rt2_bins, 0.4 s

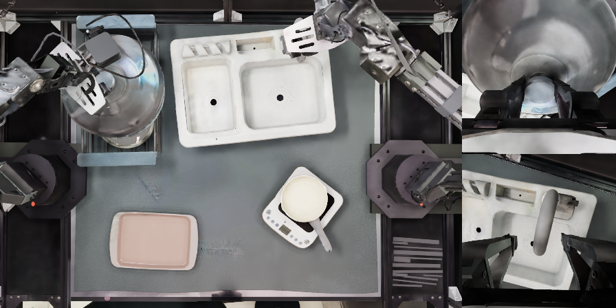R 291 -161 210, 17 19 -97, 29 -95 -13, 54. L 218 266 186, 15 -22 -96, 81 58 -1, 32. Camera 48 -4 959, 2 -1 -100, 0 -100 1

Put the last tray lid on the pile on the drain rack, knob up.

0 128 128 128 128 128 128 0 128 128 128 128 128 128 255
